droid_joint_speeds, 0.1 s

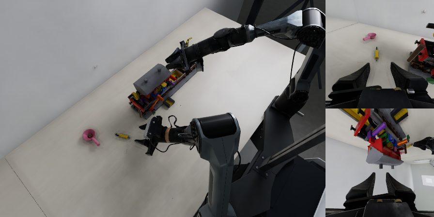R joints 22 107 -69 94 21 77, 457 -43 203, 62 62 -48, -69 72 3, 29. L joints -37 124 -43 -72 -54 13, 391 217 42, 80 37 -47, 45 -89 5, 56. Camera 103 413 797, 34 -40 -85, -76 -65 0

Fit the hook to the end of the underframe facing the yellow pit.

[0.00, 0.00, 0.00, 0.00, 0.00, 0.00, 0.70, -0.01, 0.09, -0.01, 0.00, -0.05, -0.03, 0.44]
